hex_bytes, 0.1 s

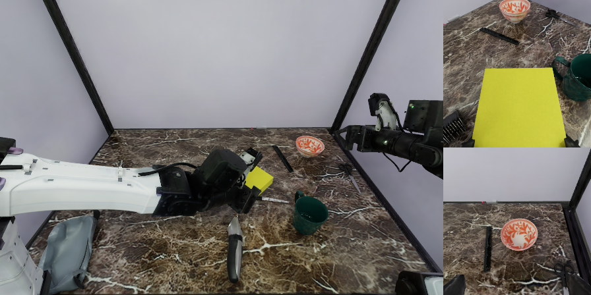R 391 346 466, -12 44 89, 99 8 9, 91. L 68 423 335, 59 57 58, 70 1 -72, 59. Camera 581, -1 65 76, 100 1 0

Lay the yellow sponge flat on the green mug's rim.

8008008008008008000008428728617B2805834650
